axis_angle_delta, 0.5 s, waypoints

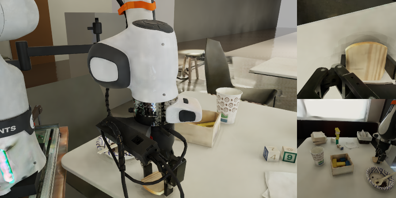R 314 -111 13, 6 4 -100, -42 91 1, 64. Camera 172 -532 376, 26 90 -34, 96 -27 0

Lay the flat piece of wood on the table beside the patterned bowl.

position: 0.5 -0.7 -0.6; rotation: -0.72 -0.63 -0.27 0.9; gripper: 2.4
